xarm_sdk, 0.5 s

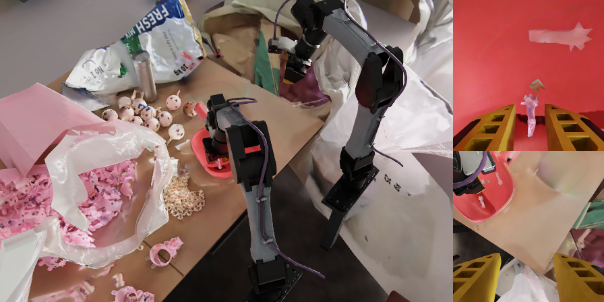R 317 -285 235, 30 28 -91, 51 -85 -9, 54. L 373 -26 21, 15 2 -99, -56 -82 -10, 26. Camera -165 580 1137, 39 -46 -80, -77 -64 0
right.set_servo_cartesian([316.8, -285.4, 235.1, -174.5, -23.6, 28.8])
right.set_gripper_position(498)
left.set_servo_cartesian([373.0, -26.0, 21.4, -174.1, -6.6, -34.8])
left.set_gripper_position(237)

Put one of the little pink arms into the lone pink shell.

right.set_servo_cartesian([316.9, -285.4, 234.9, -174.4, -23.6, 28.8])
left.set_servo_cartesian([368.0, -22.7, 14.5, -174.5, -5.7, -34.7])
left.set_gripper_position(0)
